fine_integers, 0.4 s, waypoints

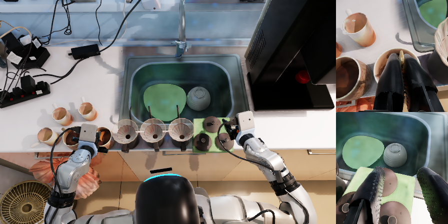R 287 -253 159, 87 11 -48, 12 -99 -1, 39. L 318 237 133, 79 -11 -60, -25 -95 -16, 2. Camera 11 -5 862, 44 -4 -90, -14 -99 -3
28743,-25288,15909,-26363,-1437,-15680,3899,31822,23701,13251,-27509,4705,-13845,234

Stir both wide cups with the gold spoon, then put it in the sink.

28660,-25215,15906,-26364,-1476,-15695,3928,30855,25452,13251,-27385,4796,-13848,0
